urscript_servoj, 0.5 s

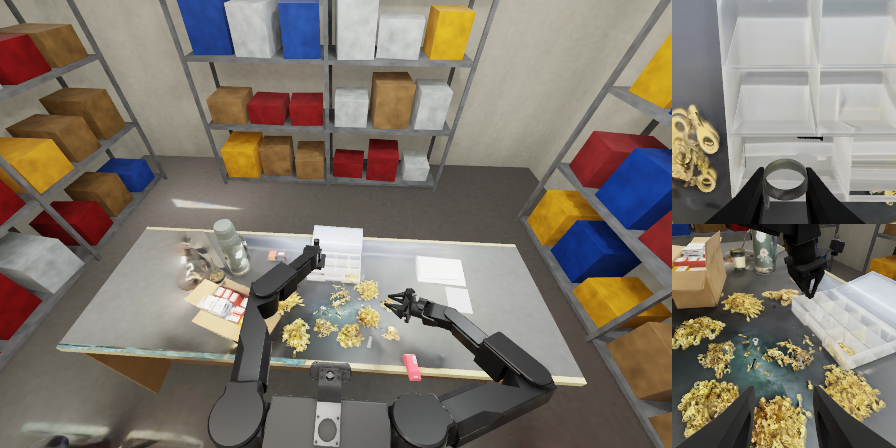R joints -64 66 82 -96 -67 32 -3, 440 -205 188, 42 87 -26, 90 -43 1, 37. L joints 79 -7 -98 37 98 27 -61, 667 110 72, 24 -1 -97, -5 -100 -1, 25. Camera -100 -19 1156, 70 3 -71, 5 -100 0
servoj([-1.1135, 1.1468, 1.4373, -1.6818, -1.1695, 0.5584, -0.0525]) # right
rq_move(161) # right
servoj([1.3851, -0.1274, -1.7151, 0.6426, 1.7157, 0.4694, -1.0561]) # left
rq_move(191) # left

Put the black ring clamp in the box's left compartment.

servoj([-1.1126, 1.1471, 1.4373, -1.6827, -1.1714, 0.5576, -0.0512]) # right
rq_move(158) # right
servoj([1.3753, -0.1255, -1.7171, 0.6379, 1.7122, 0.4719, -1.0524]) # left
rq_move(255) # left
